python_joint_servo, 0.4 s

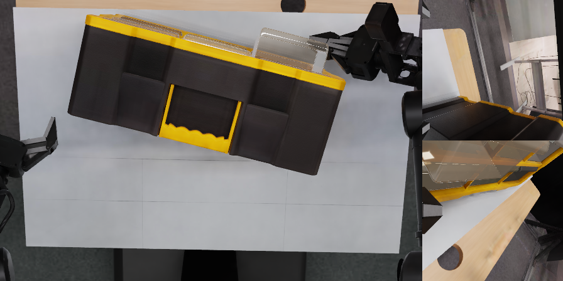R joints -29 -24 26 -46 -9 15 67, 462 -188 82, 11 79 -60, 80 -43 -42, 0. L joints 31 14 19 -128 5 38 -29, 361 318 207, 78 -23 -58, -29 -96 0, 107. Camera 515 4 1173, -21 0 -98, 2 -100 0
right.servo_j([-0.511, -0.412, 0.458, -0.807, -0.158, 0.267, 1.178])
right.gripper.move(0.000)
left.servo_j([0.534, 0.241, 0.331, -2.242, 0.086, 0.670, -0.503])
left.gripper.move(0.107)

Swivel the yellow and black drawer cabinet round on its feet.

right.servo_j([-0.494, -0.419, 0.461, -0.838, -0.157, 0.273, 1.183])
left.gripper.move(0.066)
